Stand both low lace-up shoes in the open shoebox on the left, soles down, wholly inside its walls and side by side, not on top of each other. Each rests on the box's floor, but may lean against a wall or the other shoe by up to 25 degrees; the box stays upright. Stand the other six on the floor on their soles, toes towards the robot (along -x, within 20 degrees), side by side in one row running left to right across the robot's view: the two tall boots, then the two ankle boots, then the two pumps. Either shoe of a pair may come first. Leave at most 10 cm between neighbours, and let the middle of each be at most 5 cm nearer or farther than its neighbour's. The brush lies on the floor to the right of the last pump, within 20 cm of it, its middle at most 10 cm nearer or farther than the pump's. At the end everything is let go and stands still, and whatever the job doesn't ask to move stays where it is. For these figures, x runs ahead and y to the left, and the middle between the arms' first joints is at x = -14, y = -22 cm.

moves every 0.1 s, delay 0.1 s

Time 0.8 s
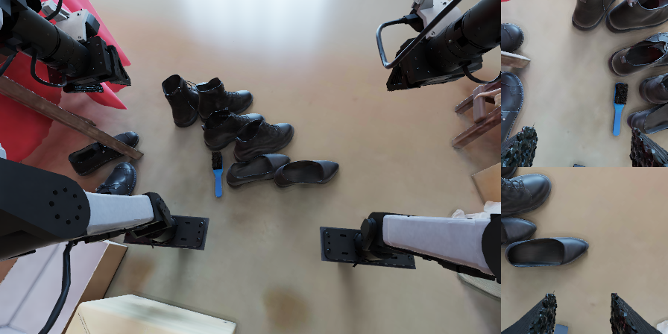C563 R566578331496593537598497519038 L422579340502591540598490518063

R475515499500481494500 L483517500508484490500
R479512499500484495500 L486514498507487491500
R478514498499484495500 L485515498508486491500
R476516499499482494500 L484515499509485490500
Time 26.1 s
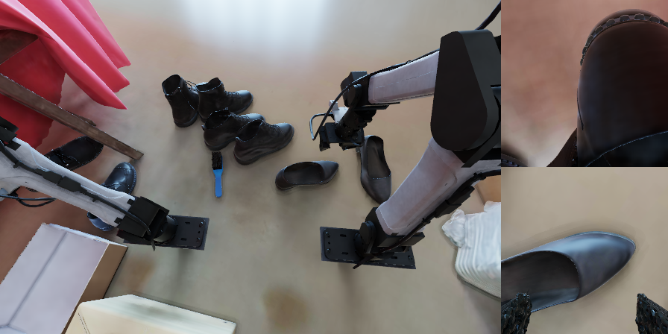C563 R555649339493600506600507506071 L331648316465592516432463564003

R473493502508505496500 L512486460495496498498
R466494501508504496500 L519486455495497496498
R474493501508503497500 L516489463495497496498
R476494502508504497500 L517489463496497496498
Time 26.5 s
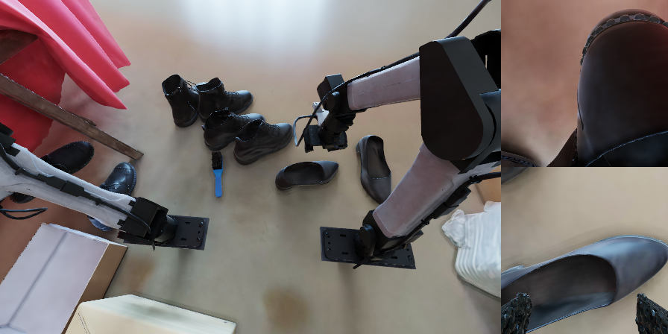C563 R544649339494599510600506507071 L332642305463592513430463561003

R474496502508504496500 L520491463496498495498
R466496503509503496500 L526491457496498493498
R473496502508502497500 L522494465496498493498
R475498504507504497500 L523493466496499493498
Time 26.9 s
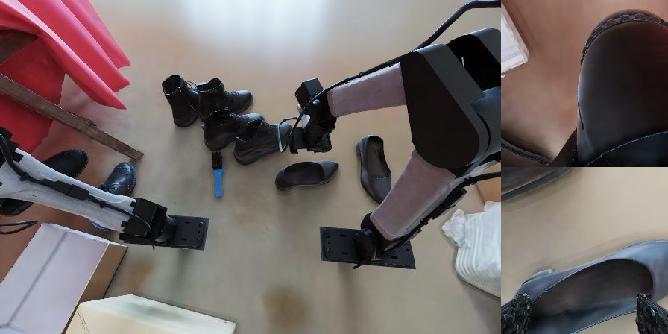C563 R532649338494599514600505508071 L335637294463592509428465560003

R474500506507505497500 L525494466497499492498
R465502507508503496500 L530494461497499490498
R471500508508503497500 L526497466497498491498
R471498510509503498500 L527498467497498491498
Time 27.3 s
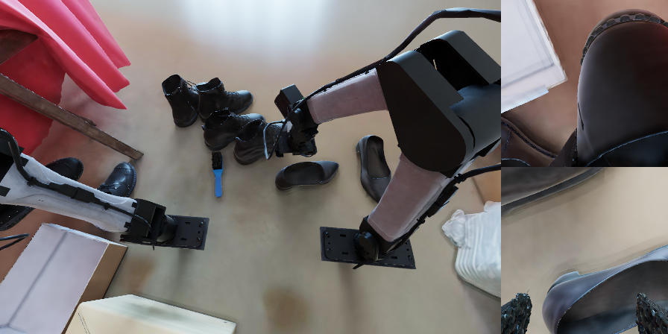C563 R522651336495599516600504509071 L339633284465593507425468558003

R470498511509504498500 L530499467497498490498
R462499511510503497500 L534498462496498488498
R470499510509503498500 L529499468497498490498
R471498509509503498500 L529500468497498489498
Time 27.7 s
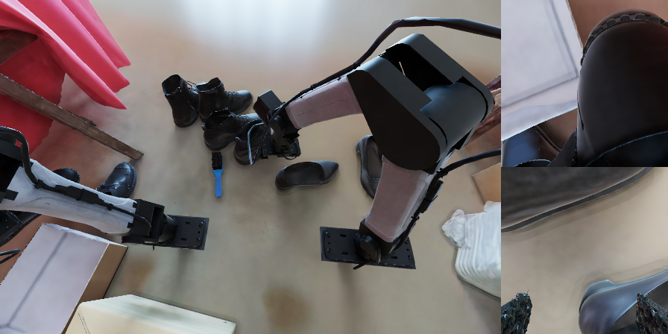C563 R511652337495598519599503510071 L343631273468595503422472556003

R471499510509504498500 L531500467496498488498
R462500510509503497500 L534500460496496487498
R470499508508502498500 L529499468497497489498
R471499508508503498500 L527497468496497489498
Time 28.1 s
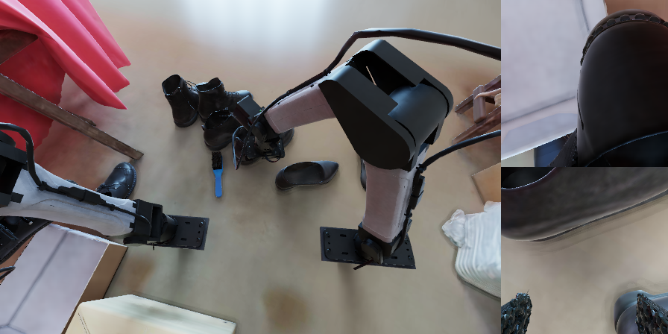C563 R499653337495597523599503510071 L348630263474596500418477553003

R472499508508503497500 L527496466495497489498
R463501508509503497500 L529495459495495488497
R473500504508502497500 L524494465495495490498
R475501502507502496500 L523493464494496489498
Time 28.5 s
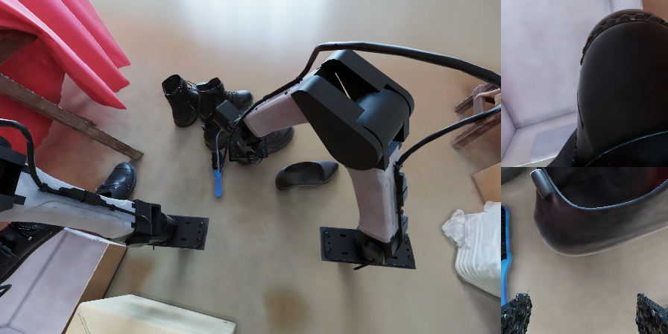C563 R487654338493596528599504511071 L353630253479598498415483550003

R475501505507503496500 L524494464494496488498
R466502507508503496500 L527495458494495486498
R476501502507502496500 L525499465495495487498
R479502500506502495500 L527503465495495485498
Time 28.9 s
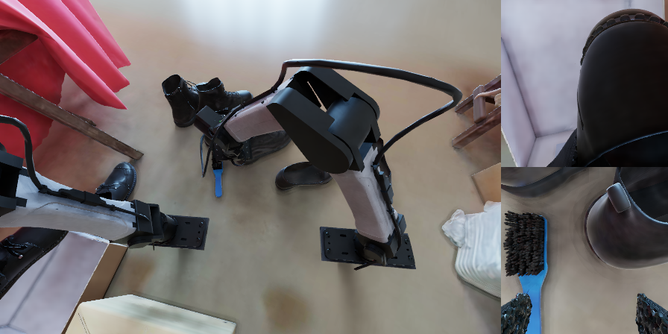C563 R475655339492594532599505512071 L356627242482598492412487545003

R483503501506503494500 L529508468497495483498
R480503504507503495500 L530509466497494482497
R483503502506502495500 L529510467497494483498
R490503501505502495500 L528510474498495483498
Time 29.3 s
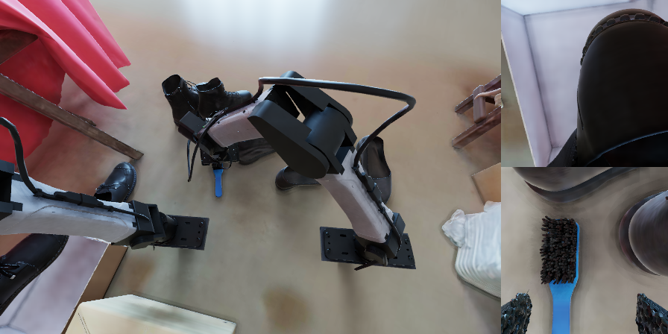C563 R465657339492593534599504512071 L360626231487598487408493540003

R495502503505502495500 L525510480499497484498
R498502503505502495500 L524510484499497485498
R500501502505502495500 L523509486499497485498
R499501502505502495500 L523509488500498486498
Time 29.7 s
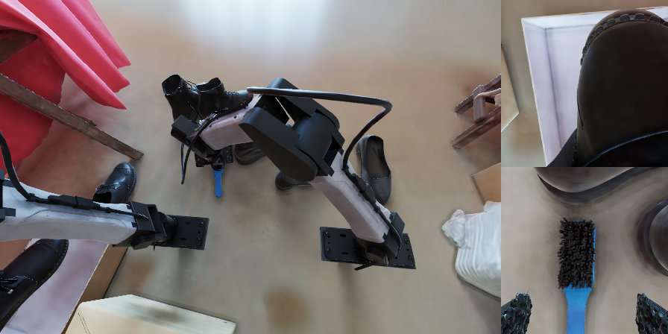C563 R461658339492593536599504512071 L362626225492598485407498536003

R500500502505502495500 L521509489500498486498
R500500502505502495500 L522509489500498486498
R501501502504501495500 L522510489500498486498
R501500502504501495500 L521510491501498486498
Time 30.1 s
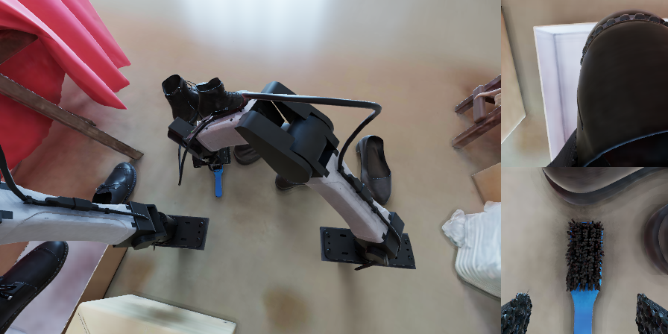C563 R459659339492593536599504512071 L363626222494598483406500535003

R503500502504501495500 L520509493501498487498
R505499502504502495500 L519509496501499487498
R505499501504502495500 L519509498501499488498
R505499502504501496500 L519509499501499488498
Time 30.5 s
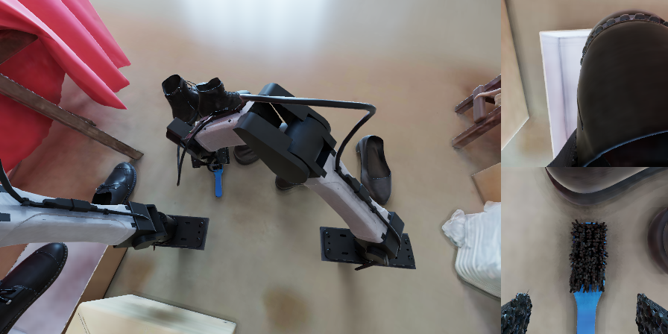C563 R459659339493593536599503512071 L364626220495598483406501533003

R505499502504501496500 L519509499501499488498
R505499501504501496500 L517508499502499489498
R505500501503501497500 L514505500502500491498
R503500501 L510501501501500494498
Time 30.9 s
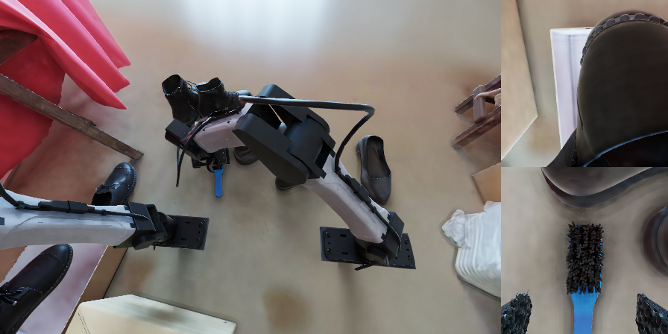C563 R459659339495592539599501511071 L366628220502599483406508533003

R502500501 L507500503501500497498
L504500503
L501500502
hold
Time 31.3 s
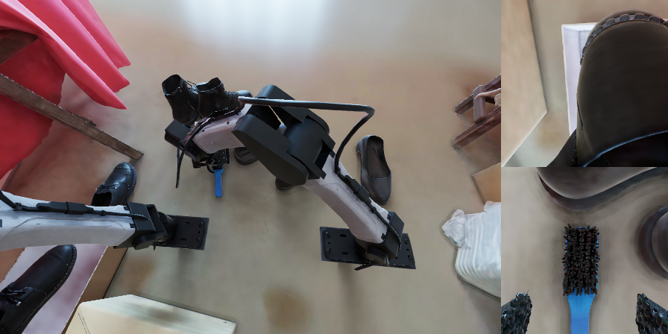C563 R460659340497591540599499511071 L368629220506598484406511533003

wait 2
L500512498497501501498
L501524496493501502498
L503538500491501503498
L501545504490501504498
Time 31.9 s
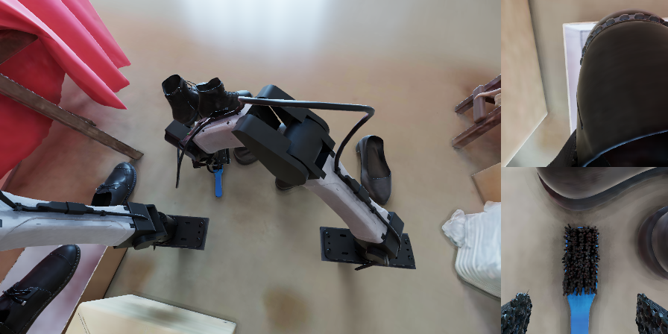C563 R460659340497591540599499511071 L370632220507598483406513533003

L495534502490501506498
L487529499492501507498
L487532500495500507497
L488541501498499505497
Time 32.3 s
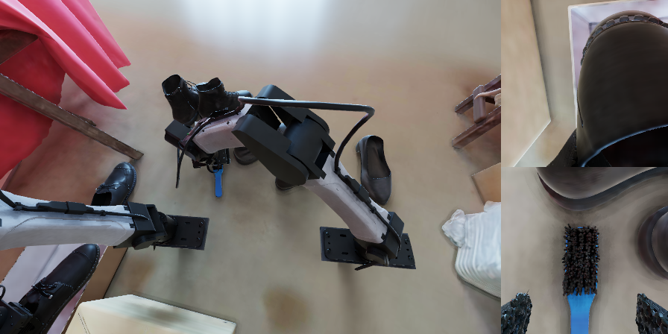C563 R460659340497591540599499511071 L373641221509597479407516534004

L489549502501499504497
L490556503505498503497
L491558505508497502497
L493552509509496503497
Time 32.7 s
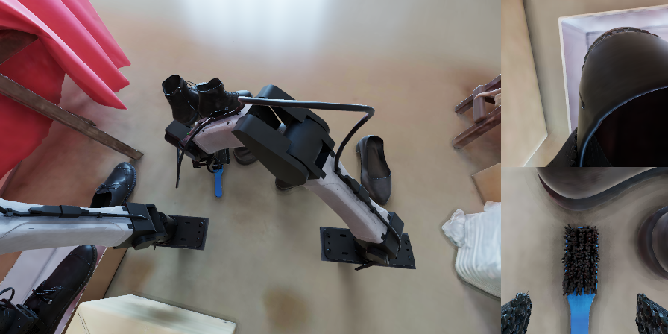C563 R460659340497591540599499511071 L372646219510597476408518535004

L494552512511496503497
L495552513512496503497
L499546510511496501497
L498526505508496502497
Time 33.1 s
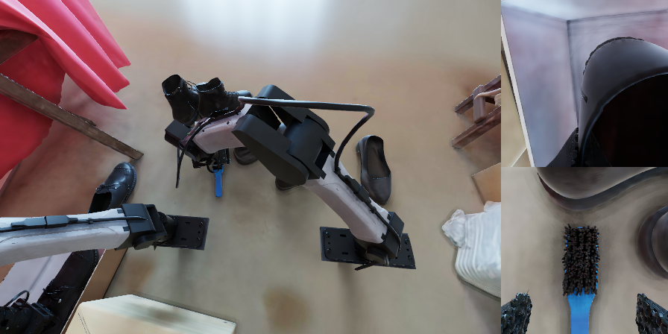C563 R460659340497591540599499511071 L371660221512598486408516536004

L493515500505497504497
L490513499504497504497
L491515499504498504497
L491517499505498504497
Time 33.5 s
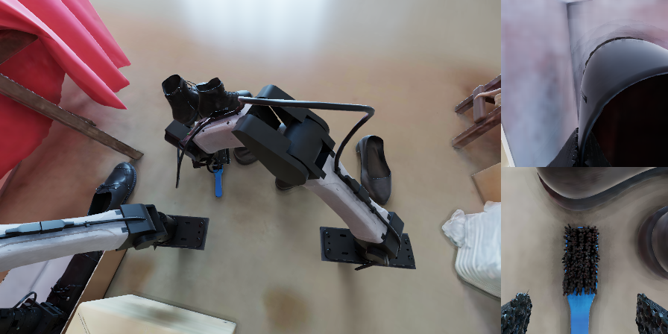C563 R460659340497591540599499511071 L372663221514599491408517535004

L492520499505498503497
L492522499505498503497
L493522500504498504497
L493522500503499504497
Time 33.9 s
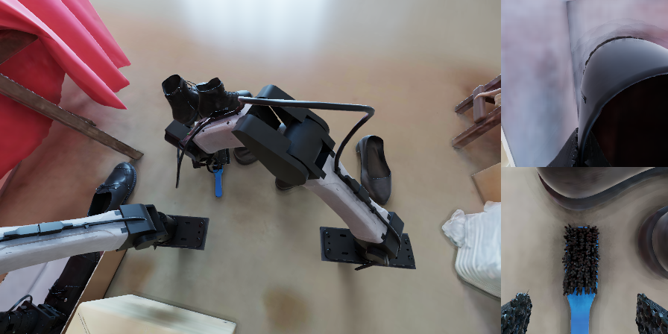C563 R460659339496591540599499511071 L372663221516599494408517534004

L493522500502499505497
L493522500502499505497
L493522500502499505497
L493522500502499505497
L493522500502499505497
L493522500502499505497
L495509496500500503497
L497495493498500501497
L495495487496501502497
L491496482494501504497
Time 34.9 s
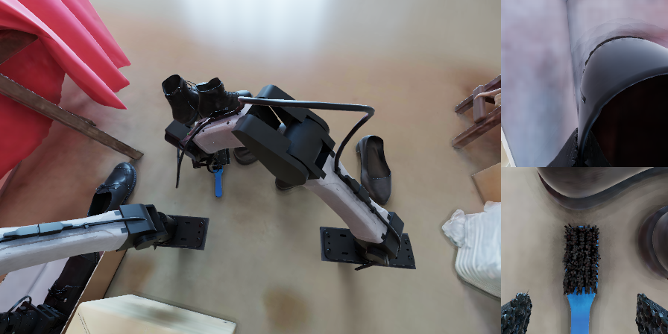C563 R460659339496592540599499511071 L372662221516599495408517534004

L490499480492501506497
L489501481490502507497
L490503488488502508497
L493504494487503508497
